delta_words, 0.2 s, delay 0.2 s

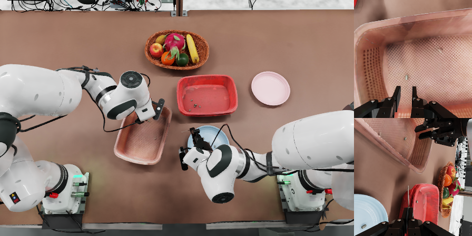R 66 913 280, -22 58 79, -16 -82 55, 4. L -150 976 370, 0 100 0, -35 0 -94, 22. Camera 1049, 0 94 35, 100 0 0

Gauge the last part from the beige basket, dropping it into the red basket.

R right 0 close 4 L down 24 away 3 cw 2 close 1
